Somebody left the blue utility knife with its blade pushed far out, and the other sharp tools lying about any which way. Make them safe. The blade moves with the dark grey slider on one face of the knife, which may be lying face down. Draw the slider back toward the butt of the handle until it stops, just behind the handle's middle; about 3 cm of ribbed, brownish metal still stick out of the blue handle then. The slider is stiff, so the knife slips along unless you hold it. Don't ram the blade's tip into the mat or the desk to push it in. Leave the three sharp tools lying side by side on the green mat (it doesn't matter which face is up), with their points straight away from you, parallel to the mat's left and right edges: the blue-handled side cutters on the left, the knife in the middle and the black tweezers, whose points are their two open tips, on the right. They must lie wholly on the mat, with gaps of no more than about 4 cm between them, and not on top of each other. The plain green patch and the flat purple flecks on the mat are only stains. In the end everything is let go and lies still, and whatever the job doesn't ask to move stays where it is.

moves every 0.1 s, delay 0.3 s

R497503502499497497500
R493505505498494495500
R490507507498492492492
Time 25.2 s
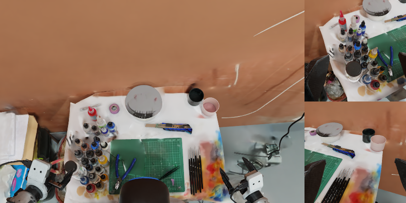C567 R567728290461525589592507538083e555735226 L431710288532560573593496462082e424703219

R488508508497490490492e510490492
R488509509497489489500e512488491
R490505507499491493500
R489503508500492494495
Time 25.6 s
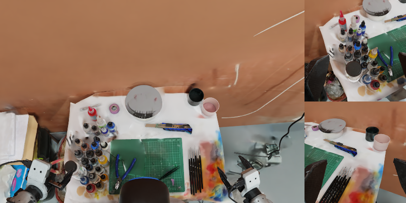C567 R565731292457531585589501545076e557734226 L431710288532560573593496462082e424703219

R489505507499491492495
R488507508498490490500e513490499
R491505506499492492500e511490497
R490505506499492493495
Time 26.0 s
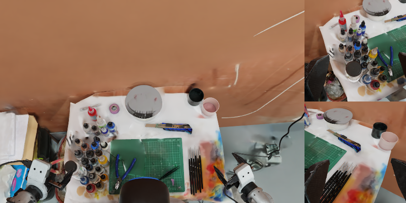C567 R561734293450537578583495555071e560731224 L431710288532560573593496462082e424703219

R488505508499491493495
R488507508498490490500
R493505506499493492500
R492504506500493492494
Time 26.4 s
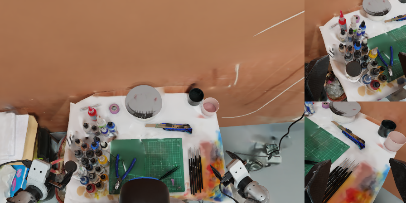C567 R557736295446544572576489564067e564729225 L431710288532560573592496462082e424703219

R490505507499491491494e512492505
R489507507499489489500e514490508
R487507506498488489494
R488509506498489489495
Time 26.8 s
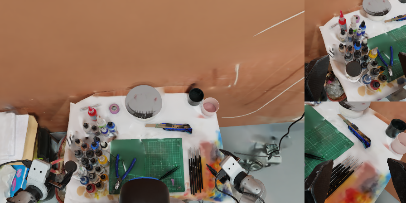C567 R554739297444553564566483573061e567727227 L431710288532560573593496462082e424703219

R489508507498490489500
R488508506499489489494
R488507505499489488494
R489507505499489489500
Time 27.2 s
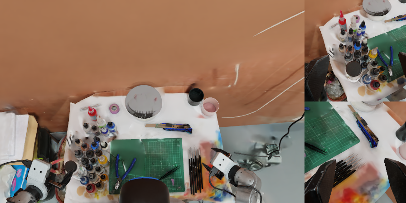C567 R550743298443561555555479581057e571724230 L431710288532560573593496462082e424703219

R489507504498489489495
R489508504498489489495
R489507503498490489500
R489507502499490489494
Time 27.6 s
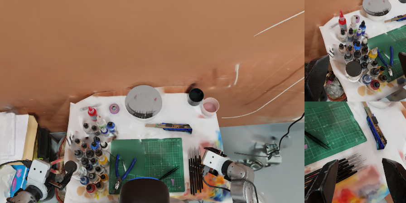C567 R546746299444570544540476588049e574722235 L431710288532560573593496462082e424703219

R489507502499489488495
R490507502499490489500
R489507501499490489494
R489508500498489489494
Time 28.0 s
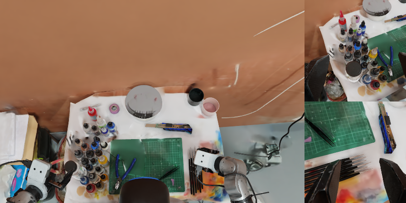C567 R542750298448578534524475594043e577720241 L431710288532560573593496462082e424703219

R490507500499489489500
R490508499498490489495
R489508498498489488495
R490507498498490489500
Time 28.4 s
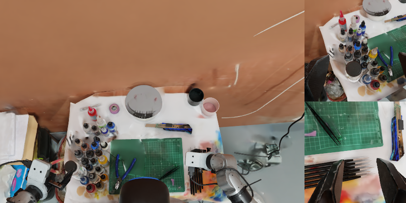C567 R538753297455586524506476597036e578718248 L431710288532560573593496462082e424703219

R491508497498490489500
R491508496498490489500
R491507497499489488500
R491508496499489488500
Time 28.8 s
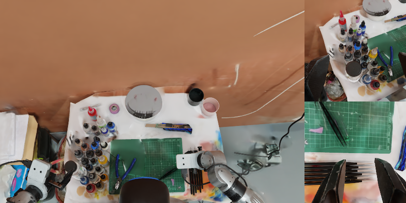C567 R534756296462591516492480598033e578716255 L431710288532560573593496462082e424703219

R490508496499489489500
R490508496499490489500e492495527
R494504499500494493500e495492520
R495504498500494493500
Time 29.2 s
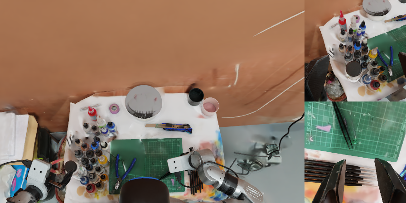C567 R531759293473596508476485596033e576716263 L431710288532560573593496462082e424703219

R494504497499494494500
R491503498500492493500
R493503500501493493500
R496501502501495494500
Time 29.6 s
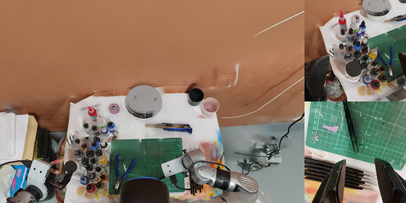C567 R528761291481598503466490594033e573715270 L431710288532560573593496462082e424703219

R496501503501496495500e492491517
R495500504502496495500e492490518
R494502500500495496500
R495503498500496496500
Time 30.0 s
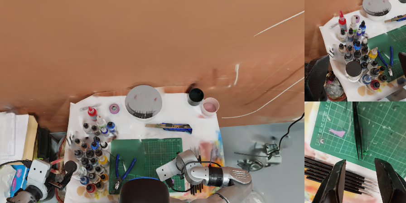C567 R527763290489599501458494591033e569715275 L431710288532560573593496462082e424703219

R496501502501496496500
R496499504502496497500
R496499505502497497500e491491514
R495498506503497497500e490490515
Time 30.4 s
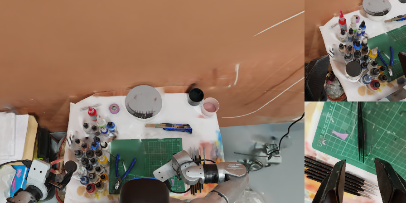C567 R525765288494600497452500588033e566713280 L431710288532560573593496462082e424703219

R496500503501498498500
R497502502501498499500
R497502505
R496502505502498499500
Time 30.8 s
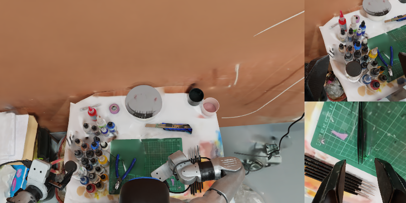C567 R524765288498600498449501586033e564712283 L431710288532560573593496462082e424703219

R496502505
R496502506
R496500508503499500500e495495507
R496499508503499500500e496494506
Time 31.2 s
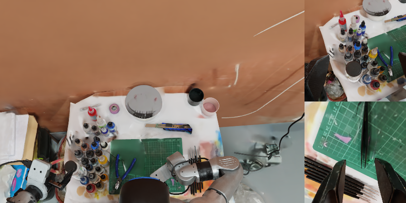C567 R524767286500600496448504586033e562713284 L431710288532560573593496462082e424703219

R498497505
R498497505
R497496507503499501500
R497496507503499501500
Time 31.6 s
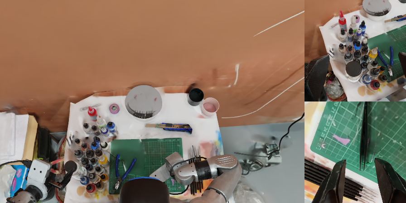C567 R524768287500600496448503585033e562713284 L431710288532560573593496462082e424703219

R498496505
R498497503
R499498502
hold
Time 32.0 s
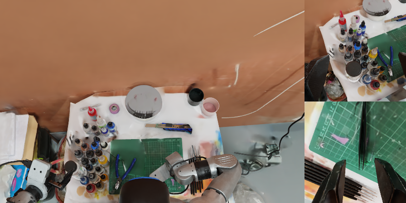C567 R524768288500600498447502585033e561712285 L431710288532560573593496462082e424703219

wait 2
R500502501
R500504500
R500506500
R500507499
R499508498
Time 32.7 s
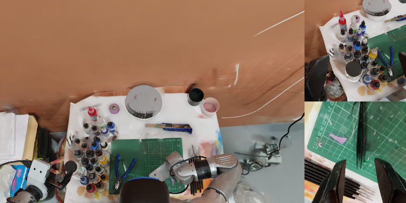C567 R523768289499600499447500585033e561712285 L431710288532560573593496462082e424703219

R499508498
R499508498
R500507499
R500507499
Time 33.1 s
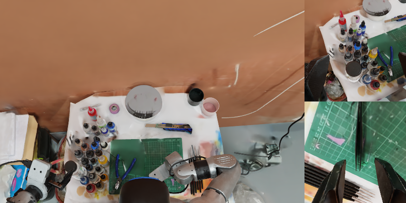C567 R523769288499600499447501585033e561713285 L431710288532560573593496462082e424703219

R500507499
R500508499
R500507500
R500507499
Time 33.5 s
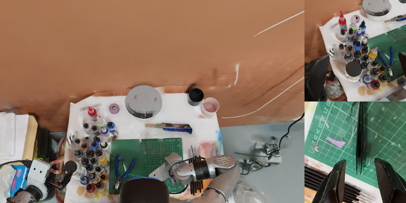C567 R523771288500600498448501585033e561714284 L431710288532560573593496462082e424703219

R499507499
R499508499
R500508500
R500508500
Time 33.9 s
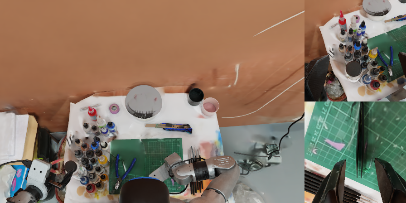C567 R523773288500600498448501585033e561715284 L431710288532560573593496462082e424703219

R500507499
R500506499
R500506499
R500507499
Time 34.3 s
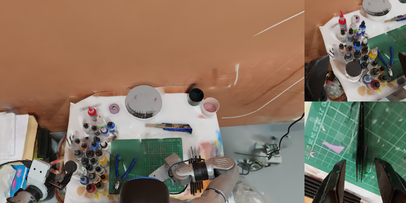C567 R523775288500600498448501585033e560716283 L431710288532560573593496462082e424703219

R500507499
R500507499
R499507499
R499507499
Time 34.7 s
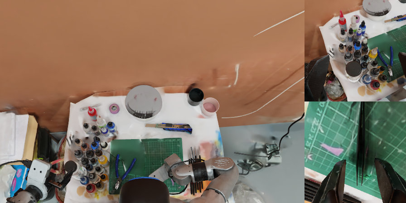C567 R523777288500600498448501585033e560717283 L431710288532560573593496462082e424703219

R500507499
R500500500
R500500500
R501500500
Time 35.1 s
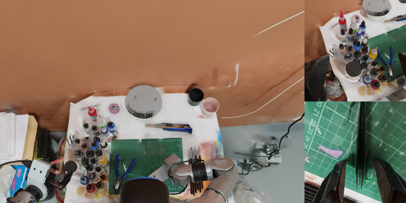C567 R523778288500600499448501585032e560718283 L431710288532560573593496462082e424703219

hold
R501500500
R500499499
R500499499500501500468
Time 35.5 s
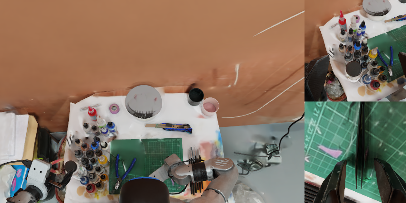C567 R523778288500600499447501585031e560718283 L431710288532560573593496462082e424703219

R500500500500501500468
R500500501500500500483
R500500500500500500492
R500501500500500500492
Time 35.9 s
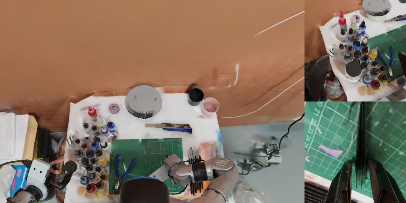C567 R523777288499600499448501585009e560717283 L431710288532560573593496462082e424703219

R500500500500500500492
R500496500
R500492500
R500484500
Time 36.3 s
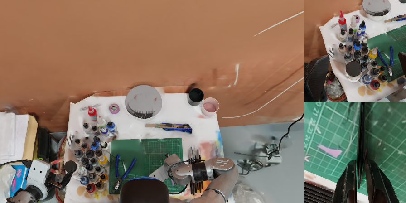C567 R523777289499600499448501585009e560717283 L431710288532560573593496462082e424703219

R500478499
R500484498
R499493498
R500499498
hold
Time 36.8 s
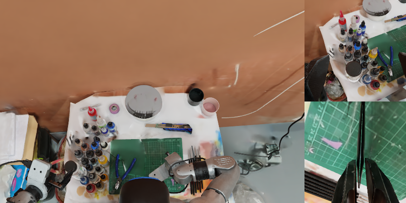C567 R523771289499600500447500585009e561715284 L431710288532560573593496462082e424703219

hold
R500497501500496500492
R499495502500492500492
R498493505500485500492
R498492505499480500492
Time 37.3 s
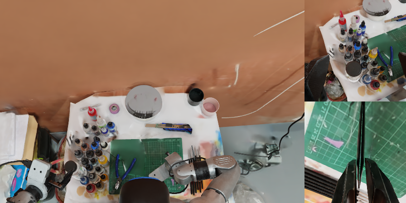C567 R523771289499600499447500585009e561713284 L431710288532560573593496462082e424703219

R499495506499477499492
R498499506499477499492
R498501506499477499492
R499502507499477500492
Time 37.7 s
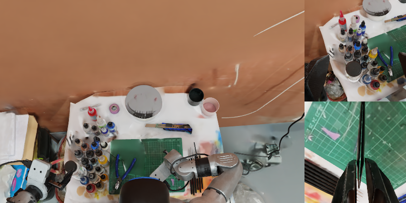C567 R522768292499600500430499572009e562709286 L431710288532560573593496462082e424703219

R499501507499477500492
R499501508499477500492
R499501508499477500492
R499501508499477500492
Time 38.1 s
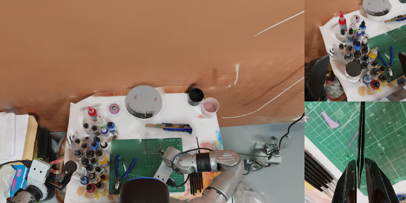C567 R522768295500600500413500549009e562706287 L431710288532560573593496462082e424703219

R499501508500477500492
R498501509500476500492
R499504508500481500492
R500507506500486500492
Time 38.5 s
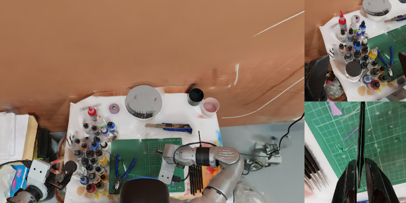C567 R521768299499600498402500520009e560703289 L431710288532560573593496462082e424703219

R500509505501490500492
R499508505501491499492
R500505505501494499492
R501505504501497500492
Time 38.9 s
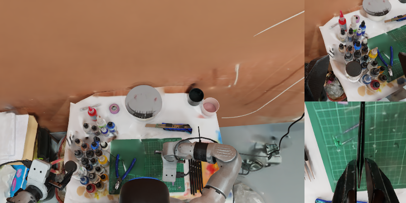C567 R520770300499600497400499504009e559702290 L431710288532560573593496462082e424703219

R501505503
R500506503
R500507501
R500507501
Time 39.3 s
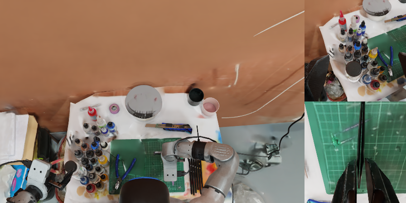C567 R520772301499600498400499499009e557703290 L431710288532560573593496462082e424703219

R501506501
R501506501
R500507501e499508498
R500507501e499509498
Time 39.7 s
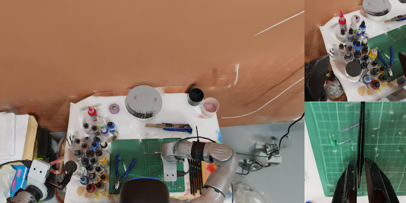C567 R520774301499600498400499499009e557705290 L431710288532560573593496462082e424703219

R499504502
R500503503
R500505502
R500505502
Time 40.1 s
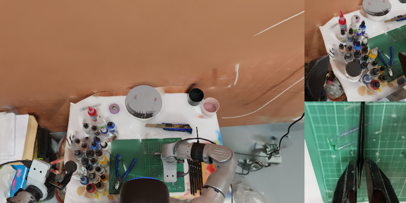C567 R520776301499600498400499499009e557707290 L431710288532560573593496462082e424703219

R500503501
hold
R500501500500500500514
R500501500500500500512
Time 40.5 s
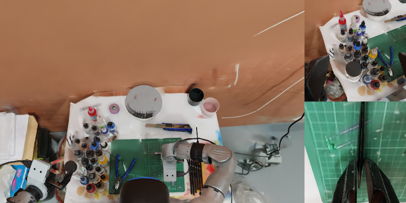C567 R520777301499600499400499499009e557707290 L431710288532560573593496462082e424703219

R500501500500500500508
hold
hold
hold
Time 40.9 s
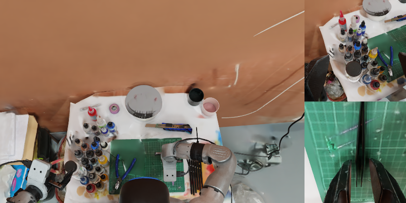C567 R520777301499600499400499499019e557707290 L431710288532560573593496462082e424703219

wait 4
R501493500
R500485500
R497470500500497500500
R494459499499494500500
R490470496499487501500
